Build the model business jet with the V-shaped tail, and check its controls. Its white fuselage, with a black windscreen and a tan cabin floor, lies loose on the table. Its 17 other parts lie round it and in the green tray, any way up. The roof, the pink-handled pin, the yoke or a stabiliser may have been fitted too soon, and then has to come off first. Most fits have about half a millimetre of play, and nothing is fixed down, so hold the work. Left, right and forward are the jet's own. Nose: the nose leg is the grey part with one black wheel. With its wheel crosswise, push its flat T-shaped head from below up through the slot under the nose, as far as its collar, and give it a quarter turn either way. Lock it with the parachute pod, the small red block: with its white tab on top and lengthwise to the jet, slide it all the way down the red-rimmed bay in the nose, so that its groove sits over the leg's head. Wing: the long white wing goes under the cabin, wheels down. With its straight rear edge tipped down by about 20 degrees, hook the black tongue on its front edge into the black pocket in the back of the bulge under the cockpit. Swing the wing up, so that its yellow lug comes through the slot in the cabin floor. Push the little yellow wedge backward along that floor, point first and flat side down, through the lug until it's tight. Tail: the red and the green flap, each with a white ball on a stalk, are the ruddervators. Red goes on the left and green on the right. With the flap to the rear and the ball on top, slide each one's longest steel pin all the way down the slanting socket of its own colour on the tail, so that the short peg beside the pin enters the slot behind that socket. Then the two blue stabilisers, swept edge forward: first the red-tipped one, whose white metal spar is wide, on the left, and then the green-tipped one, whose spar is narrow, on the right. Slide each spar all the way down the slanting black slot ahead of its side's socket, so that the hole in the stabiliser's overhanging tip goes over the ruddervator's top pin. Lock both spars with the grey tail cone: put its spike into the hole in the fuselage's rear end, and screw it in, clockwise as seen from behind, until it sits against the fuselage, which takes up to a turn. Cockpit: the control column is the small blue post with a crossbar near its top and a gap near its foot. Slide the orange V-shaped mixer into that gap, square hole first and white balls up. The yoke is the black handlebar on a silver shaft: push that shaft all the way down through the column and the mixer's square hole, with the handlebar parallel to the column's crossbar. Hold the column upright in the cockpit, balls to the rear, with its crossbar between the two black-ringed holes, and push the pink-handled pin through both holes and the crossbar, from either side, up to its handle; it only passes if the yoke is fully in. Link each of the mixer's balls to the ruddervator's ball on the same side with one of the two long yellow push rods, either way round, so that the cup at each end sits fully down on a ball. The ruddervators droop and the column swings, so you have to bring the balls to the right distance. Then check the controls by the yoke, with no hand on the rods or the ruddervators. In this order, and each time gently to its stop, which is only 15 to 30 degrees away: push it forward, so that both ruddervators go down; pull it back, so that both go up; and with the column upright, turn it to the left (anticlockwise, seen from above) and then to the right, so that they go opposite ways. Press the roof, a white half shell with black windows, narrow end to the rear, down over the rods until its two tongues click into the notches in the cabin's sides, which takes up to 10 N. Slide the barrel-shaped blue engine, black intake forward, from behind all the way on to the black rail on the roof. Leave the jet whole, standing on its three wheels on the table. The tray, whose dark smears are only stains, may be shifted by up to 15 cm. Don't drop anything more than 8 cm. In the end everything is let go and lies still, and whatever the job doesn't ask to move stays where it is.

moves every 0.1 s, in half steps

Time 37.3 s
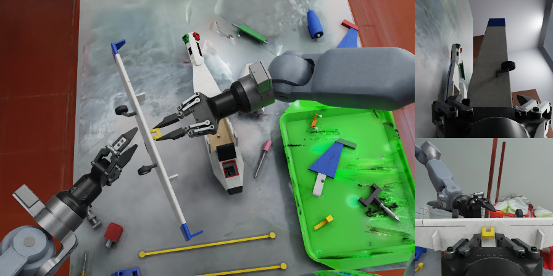C565 R470676329408518465462488592022e606616324 L461680330560510579521402496096e383630199

R498508503505500492490 L448534435468496532485
R495516504509498482490 L457546445459494543488
R487522506519492465490 L463540449457496546481
R479536508527488449490 L463538449457496546487
R473534509530488443490 L461538450459496547481
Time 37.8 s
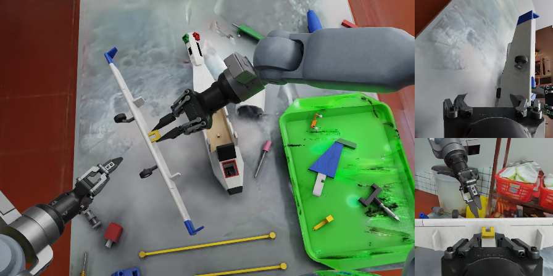C565 R468685332421551466454488588022e599608326 L448693316542560569556424532072e384620186

R473534509530488443490 L459540449459496547486
R476538509530488443490 L461540450457494546481e493522534
R477540514530488443490e382438519 L462540451457494546487e490534557
R478540517530488443490e366446511 L463546449456496544481
R477540519531490442490 L457548448455494545487
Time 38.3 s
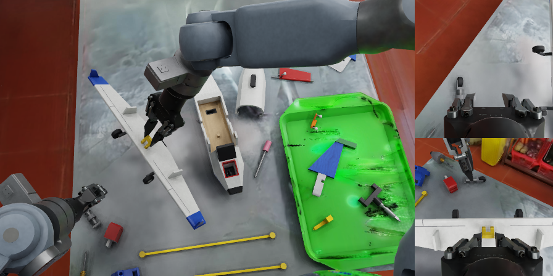C565 R462696334463590479440494580022e571592331 L436705303505592539577472557045e382625198

R477546519530490448490 L460538461464494539485
R480554521527492453490 L471532468472496530491
R491550518517498473490 L475522475480496521492
R494540510506500494490 L483514485487498513500
R507524511 L488508493493498507500
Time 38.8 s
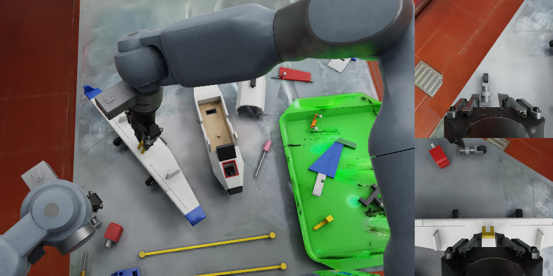C565 R459708336488599491436499577022e546590329 L431711297485597521578499562032e382628214

R504508505 L492506495
R500498504 L493504496
R500498504 L493504496
R500498504 L493502496
R500498504 L493502496
R500498504 L493502496
L494504494
L494504494
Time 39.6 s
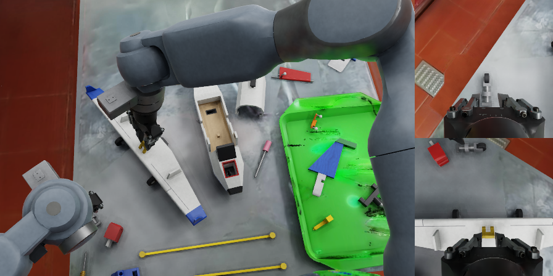C565 R459708336488599492436499577022e546590329 L430711296484597520578500562031e382628214

L495502497
L495502497
L495502497
L497502498
L497502498
L498502496
L498502496
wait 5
R500504500
R498508499
R498510499501500498490
R499514497
R500510496
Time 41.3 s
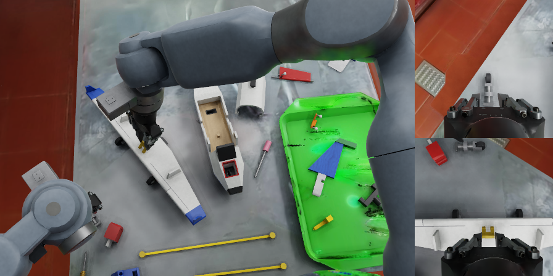C565 R459709337488599492436498577022e545591329 L430711296483597520578501562031e382628214

R502506497
R499504497
R499504497
R499504497
R500504496
R500504496
R499502497
R500502496
R500502496
R499502497
hold
R500502496
R499502497500500500514
R499502497500500500511
R502502497500500500510
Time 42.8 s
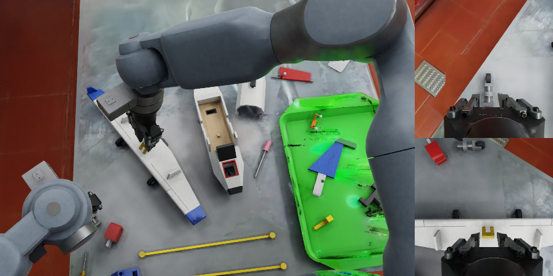C565 R459710337488599493436498577030e545591329 L430711296483597520578501562031e382628214

R502502497
R502502497
R502502497
R502502497
R504482498
R507462500
R533428511504480498500
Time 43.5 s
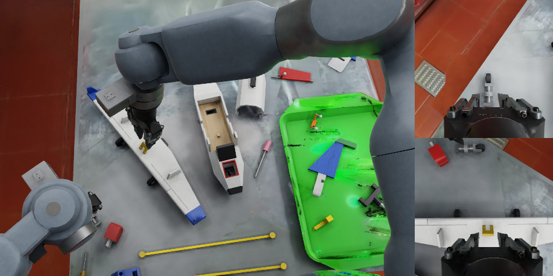C565 R460704337489599492434498575032e548588328 L430711296483597520578501562031e382628214

R558408517505460496500
R584440528509442496517
R600486532512428496517e567484502
R607528521507430493526e562510510
R592542515506434494517
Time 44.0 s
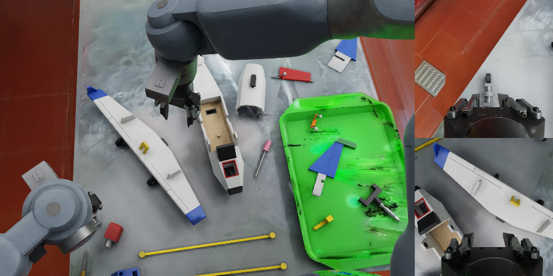C565 R482696346495600498404496527055e561579327 L430711296483597520578501562031e382628214

R590550514506436494524
R590548514506436494517
R574538513505448496519
R560532506502460497511
R538520503501472498509
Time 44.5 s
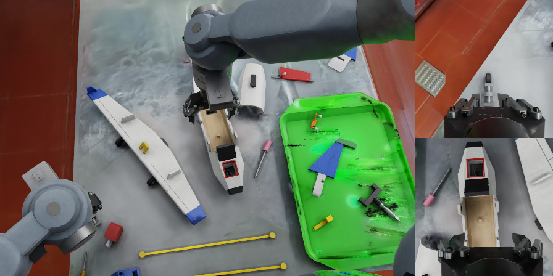C565 R501706352499600502402499478084e570581328 L430711296483597520578501562031e382628214

R527516498501484498505
R511510493501492498500e514510504
R505506492e510510504
R501504491
R501504494
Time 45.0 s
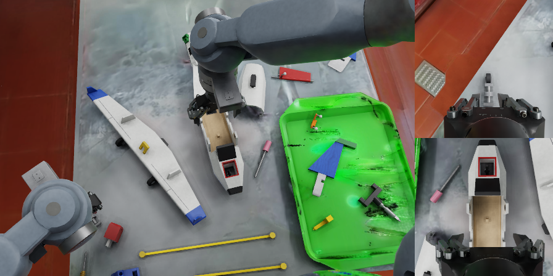C565 R503706352499600503403500474086e572582328 L430711296483597520578501562031e382628214

R501506494
R501506494
R501504494
R501504494
R501504494
R501504494
R501504494
R502504497
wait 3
L498504499
L497506498
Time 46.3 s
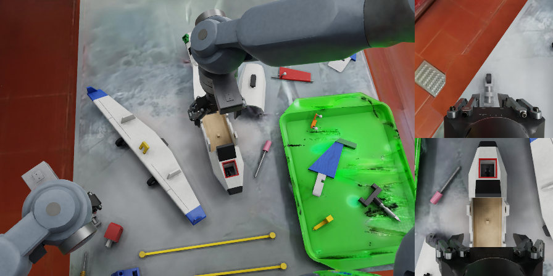C565 R503707351499600503403500474086e572582328 L430712296483597520578501563031e382628214

L498506499
hold
Le499490502
Le499490502
hold
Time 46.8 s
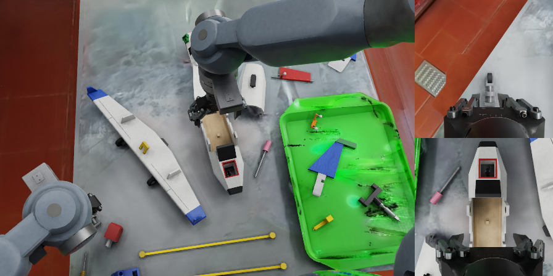C565 R503707351499600503403500474086e572582328 L430712296483597520578501562031e382628214

hold
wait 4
L492514514
L483530527501500503500
L478544528
L481550523
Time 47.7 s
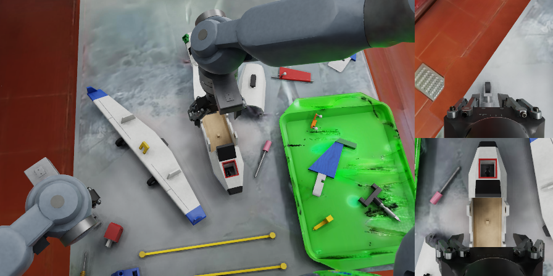C565 R503707351499600503403500474086e572582328 L427718301482596521578501562031e383629217

L484540514
L491530506e501494517
L497516501e499490513
L497504501
L499500502499500502469
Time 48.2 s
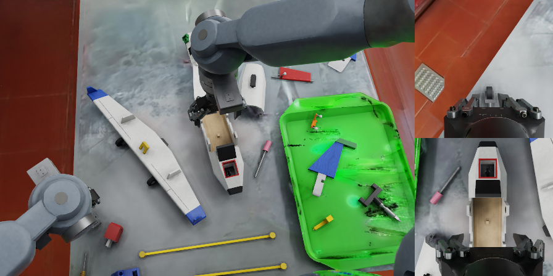C565 R503707351499600503403500474086e572582328 L425723302482596520578502563026e383629219

L500500500499500502469
L500498500500500500479
L500500500500500500485
L500500500500500500485
L500500500500500500485
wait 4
R502520489
R505540480499500502500
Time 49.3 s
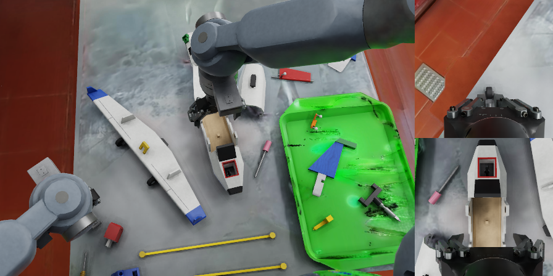C565 R503709350499600503403499474086e572583328 L425723302482596519578502563015e383629219

R510556473
R508556479
R504544486
R500530493
R498514499
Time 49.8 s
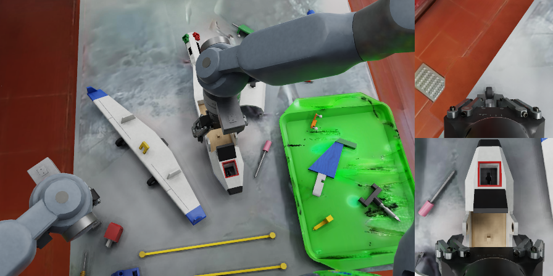C565 R504720346498600502403499474086e571589330 L425723302482596519578502563015e383629219

R498504503
R497498505500500500460
R498498503500500500460
R497498501500500500460
R499500502500500500460
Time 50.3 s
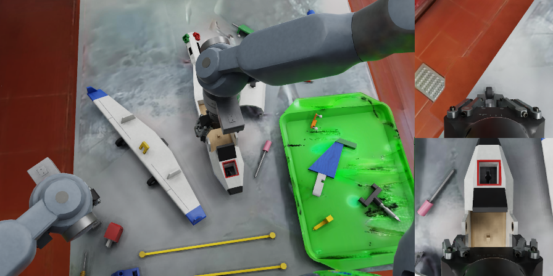C565 R504720347498600502403499475072e571589330 L425723302482596519578502563016e383629219

R499500502500500500460
R499500502500500500460
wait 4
R500478500
R500458500
R484416514503510514490
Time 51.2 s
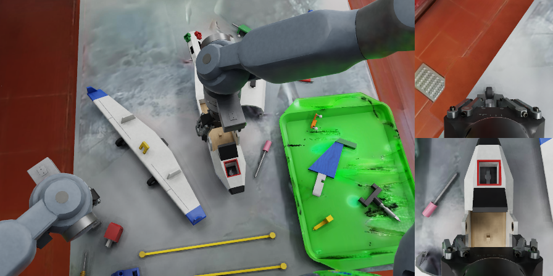C565 R505716346498600501403498476072e574587329 L425723302482596519578502563016e383629219

R471388527505522526490
R465384537505528534490
R463396533504528535490
R468416525503522530490
R473428521501518524490e557500481
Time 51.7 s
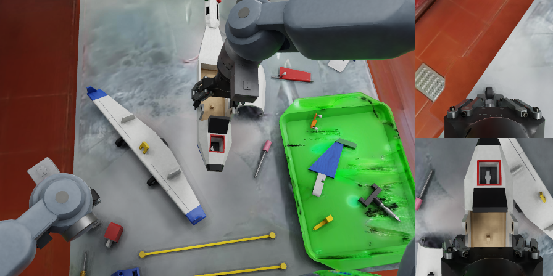C565 R498694354474596507403474498072e591581323 L425723302482596519578502563016e383629219

R480450513501512517490e538504488
R485464509502508513490
R489478503503502507490
R490482501
R492486502
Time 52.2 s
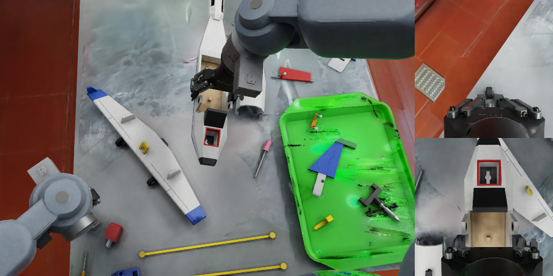C565 R497690355469595509405469502072e595581322 L425723302482596519578502563016e383629219

R492486502
R491486504
R491486504
R492486502
R492486502
R491486504
R491486504
R491486504
R491486504
R491486504
R494490501
R497496501
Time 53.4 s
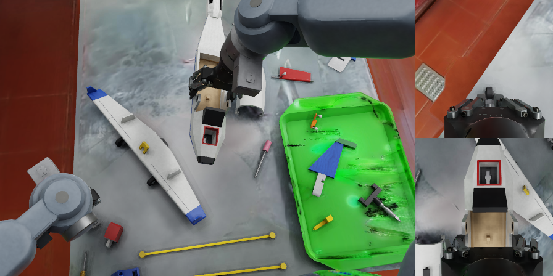C565 R496688355468594509405468502072e596581322 L425723302482596519578502563016e383629219

hold
hold
L500486500
L500474500
L494458501503500502490
L488450500505502503490
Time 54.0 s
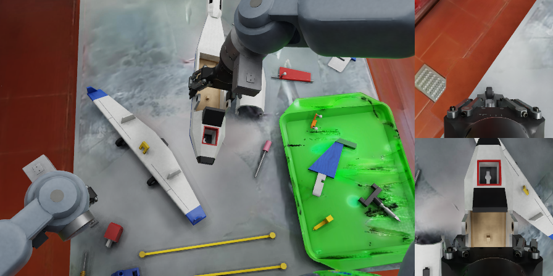C565 R496688355468594509405467502072e596581322 L424718302481596520578502563016e382627217

L470440495509504508490
L453434492516504512490e493464444
L447440491518502513490
L451448488515504514490
L451452488515504514490
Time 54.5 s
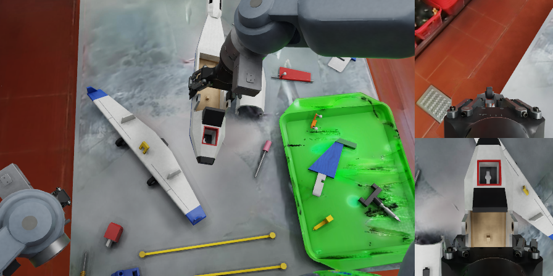C565 R496688355468594509406467502072e596581322 L411704300471590533579503561016e381620203

L451450488516504512490
L451450488516504512490
L450450490518504513490
L448450489518504513490
L448450489516504512490
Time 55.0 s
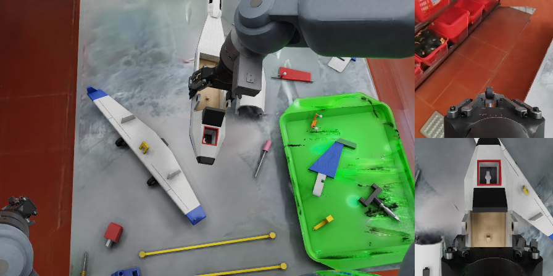C565 R496688355468594509406467502072e596581322 L397692298463580546581503559016e384617184

L444432510521508527490
L440416529527510540490
L446412537531514545490
L445414536530514547490
L468414551528516557490
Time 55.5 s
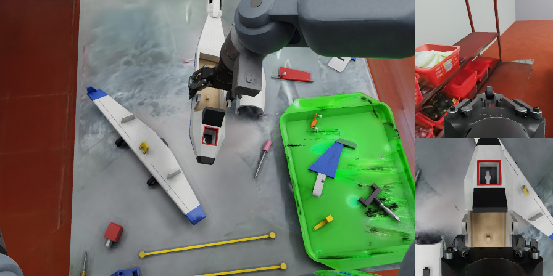C565 R496688355468594509406467502072e596581322 L380668307443544569582523553016e387616175

L491410567527518566490
L517420579526520568490
L518422582527518571490
L538434571523518573490e487550567
L550440557521516572490e494554555
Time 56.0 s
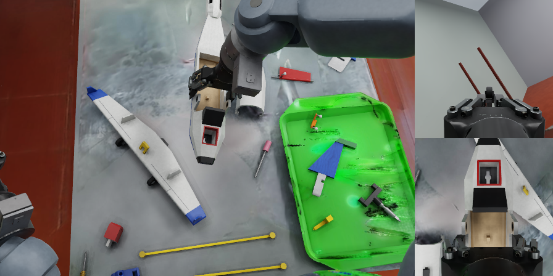C565 R496688355468594509406467502072e596581322 L387643328448485584563559550016e383622191

L562450548520516571490
L568444547522516575490
L577462531522516575490
L584476519520514574490
L590486514521514576490e505532526
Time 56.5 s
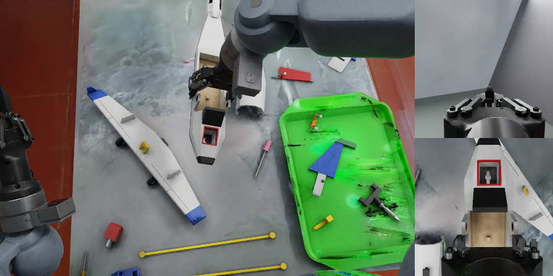C565 R496688355468594509406467502072e596581322 L409630336488443581523578558016e382630203

L594486509523516578490e505528522
L585512496522514575490
L586524487523516573490
L585538480524516576490
L583540476525516577490e502504513
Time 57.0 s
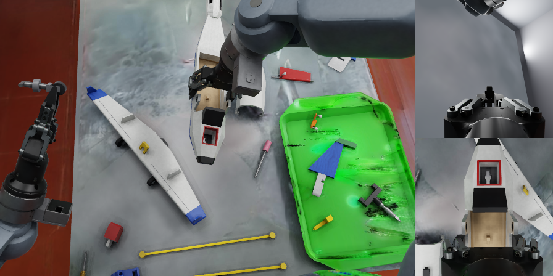C565 R496688355468594509406467502072e596581322 L436633332545438564481564575016e383632208

L568558469526516575490e502506508
L555572464526518572490
L549584462525518574490
L545578465527518571490
L551592478522522568490
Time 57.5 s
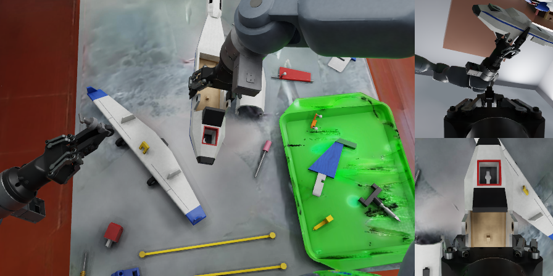C565 R496688355468594509406467502072e596581322 L453653322587472540466525591016e383631212

L557604491518524565490e505506538
L556602501517524560490e508512545
L547596503516524554490
L546586510511522547490
L544572516507518537490
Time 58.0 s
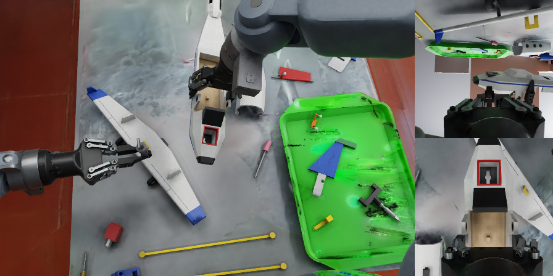C565 R496688355468594509406467502072e596581322 L468678322597516519481499598016e384631225

L542564519504516528490
L540556523502514523490
L538554526502512523490
L538554526501512524490e521512553
L538554526500512523490e525512555
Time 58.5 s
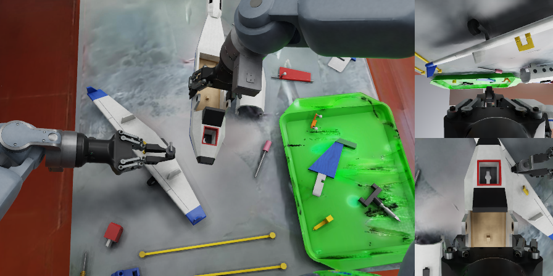C565 R496688355468594509406467502072e596581322 L479694327593537507495494600016e389632240

L540550527502510520490
L539554524501512522490
L538550526500512523490
L534528521500510519490
L528508515502506513490
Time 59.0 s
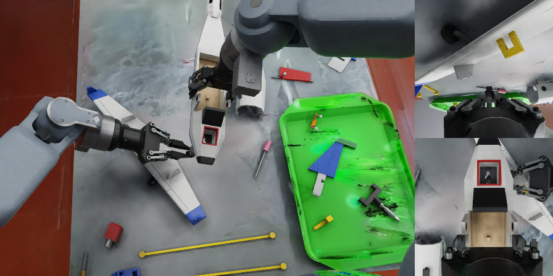C565 R496688355468594509406467502072e596581322 L490705332585553499506494600016e396632253

L515492509503502507490
L509484501
L502488497
L500494500
hold
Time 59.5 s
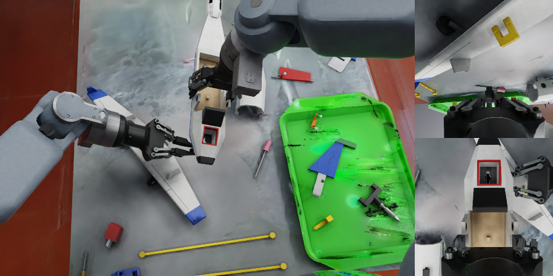C565 R496688355468594509406467502072e596581322 L491703332584554498507493600016e397631254

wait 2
L502492501
L504486498
L506486499
L503488499
L503490499
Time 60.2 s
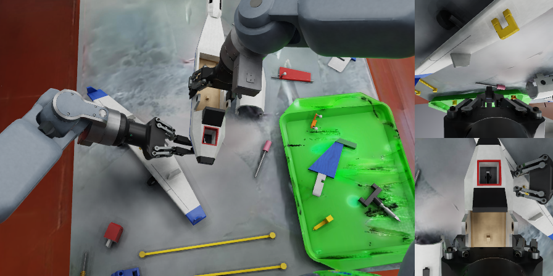C565 R496688355468594509406467502072e596581322 L492701332584555498507493600016e396630254

L503488499
L504488500
L504488500
L503490499
L502492497
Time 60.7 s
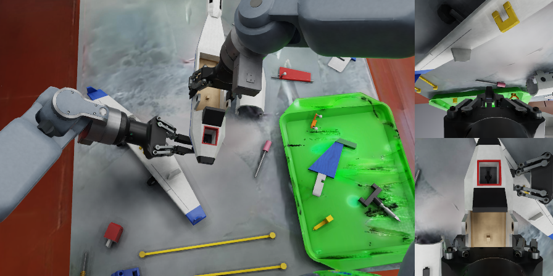C565 R496688355468594509406467502072e596581322 L493699332584555498507493600016e396629254

L503496499
L503498502
L502498504
L502496504
L500496504
L498494503
